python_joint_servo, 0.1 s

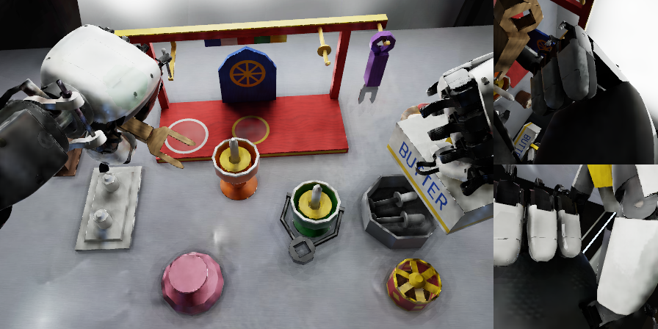R joints -14 -51 73 -113 78 -20, 401 -165 169, 0 0 -100, 34 -94 0, 18, tips 44 95 67, 46 50 72, 27 74 5, 40 74 -9, 51 73 -27. L joints 39 -56 56 -37 -36 114, 488 172 111, 10 -43 -90, 87 -40 29, 17, tips 36 -94 68, 35 -50 69, 12 -75 5, 24 -76 -10, 38 -78 -26. Camera 168 25 491, 56 3 -82, -2 -100 -5
right.servo_j([-0.240, -0.887, 1.273, -1.980, 1.362, -0.347])
right.gripper.move(0.018)
right.move_thumb(0.044, 0.095, 0.067)
right.move_index(0.046, 0.050, 0.072)
right.move_middle(0.027, 0.074, 0.005)
right.move_ring(0.040, 0.074, -0.009)
right.move_little(0.051, 0.073, -0.027)
left.servo_j([0.686, -0.984, 0.983, -0.651, -0.630, 1.983])
left.gripper.move(0.017)
left.move_thumb(0.036, -0.094, 0.068)
left.move_index(0.035, -0.050, 0.069)
left.move_middle(0.012, -0.075, 0.005)
left.move_ring(0.024, -0.076, -0.010)
left.move_little(0.038, -0.078, -0.026)

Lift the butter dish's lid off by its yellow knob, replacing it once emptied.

right.servo_j([-0.240, -0.886, 1.280, -1.979, 1.373, -0.352])
right.gripper.move(0.000)
left.servo_j([0.801, -0.989, 1.024, -0.297, -0.729, 1.930])
left.gripper.move(0.000)
